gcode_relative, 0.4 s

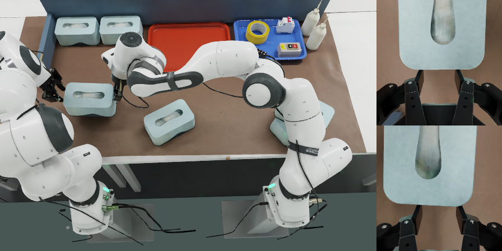R 373 298 114, -1 36 -93, 100 3 0, 52. L 365 517 126, -1 -23 -97, -100 1 1, 52. Camera -292 11 1175, 43 -1 -90, -2 -100 0

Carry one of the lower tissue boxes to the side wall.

T1 G91 G1 X-6.9 Y4.8 Z-13.2 A0.0 B0.1 C0.0 S52.3
T2 G91 G1 X-1.0 Y1.3 Z-23.4 A0.4 B-0.3 C0.1 S51.9
